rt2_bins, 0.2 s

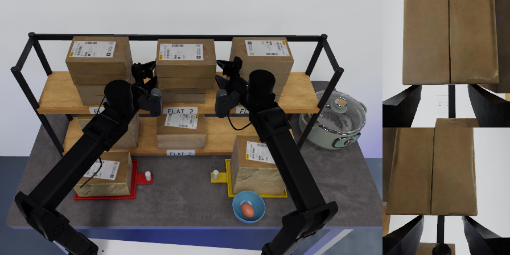R 436 -100 480, 83 55 -8, 9 1 100, 50. L 428 89 473, 92 -39 1, 1 0 -100, 58. Camera -246 -16 1084, 61 -1 -79, 2 -100 2

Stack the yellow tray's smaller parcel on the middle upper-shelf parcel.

0 147 139 124 129 128 122 115 148 136 126 128 128 133 90
